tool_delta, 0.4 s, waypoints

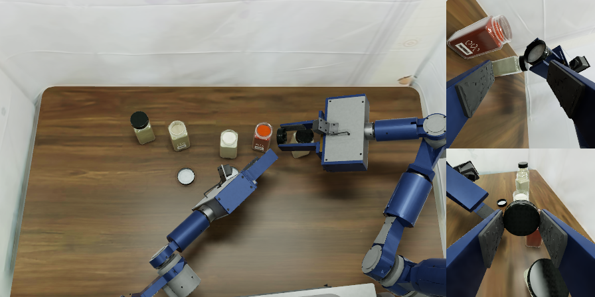R 138 1070 383, -89 45 9, 13 6 99, 40. L 88 1086 335, 68 22 70, 35 -94 -4, 61. Camera 1205, 0 95 32, 100 0 0

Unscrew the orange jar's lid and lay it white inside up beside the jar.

R502494499496518508460 L505515498488494482501
